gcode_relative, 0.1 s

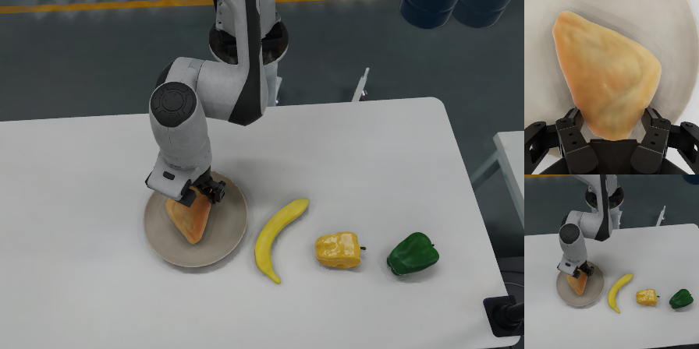R 517 -205 29, -3 -1 -100, -61 -79 3, 64. Camera 930 -149 859, -46 10 -88, 19 98 1

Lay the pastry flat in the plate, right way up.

G91 G1 X0.0 Y0.0 Z0.0 A0.0 B0.0 C0.0 S25.2
